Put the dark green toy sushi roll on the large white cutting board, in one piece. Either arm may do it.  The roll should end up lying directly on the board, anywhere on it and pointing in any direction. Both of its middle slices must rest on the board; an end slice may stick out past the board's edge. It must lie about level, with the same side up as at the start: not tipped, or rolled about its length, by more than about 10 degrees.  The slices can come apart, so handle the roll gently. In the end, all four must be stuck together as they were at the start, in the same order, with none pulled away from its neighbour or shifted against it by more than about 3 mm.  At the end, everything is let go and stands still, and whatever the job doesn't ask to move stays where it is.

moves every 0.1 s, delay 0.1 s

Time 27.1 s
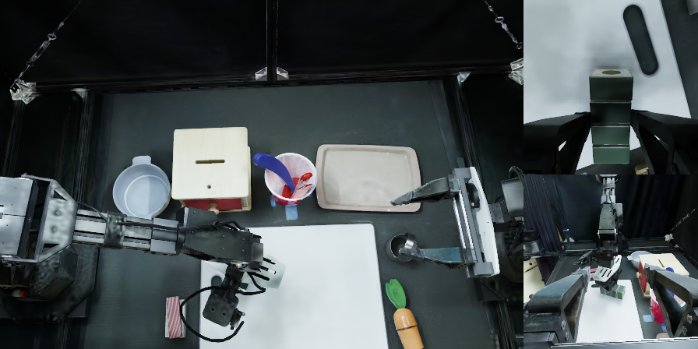C570 R544651285400500495495504600063 L489719281497600500593503465036

L511498497
L509499497
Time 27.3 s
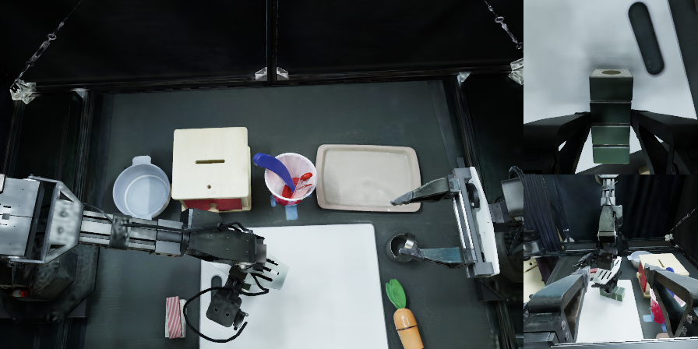C570 R544651285400500495495504600063 L490720281497600500593503465036

L509501497
L509499497
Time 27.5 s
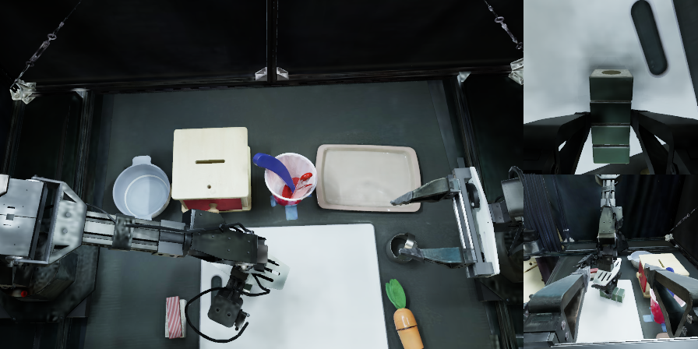C570 R544651285400500495495504600063 L490721281497600500593503464036

L508498497
L507498497
